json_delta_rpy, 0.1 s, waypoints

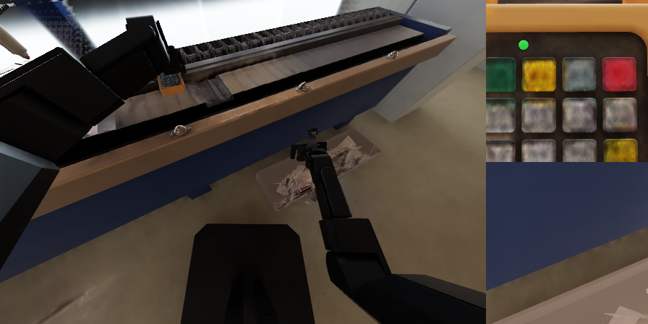R 604 -258 -221, 84 -6 -53, 2 -99 14, 99. L 736 295 19, 48 21 -85, 38 -92 -1, 80. Base. Camera 218 24 295, 50 0 -87, 0 -100 0

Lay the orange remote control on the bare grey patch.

{"right": {"position": {"x": -0.1, "y": 0.0, "z": 0.2}}, "left": {"position": {"x": 5.2, "y": -17.2, "z": -1.9}, "rotation": {"roll": -0.7, "pitch": 0.5, "yaw": 0.7}, "grip": 0.40}, "base": {"forward": 0.0, "left": 0.0, "turn_left": 0.1}}
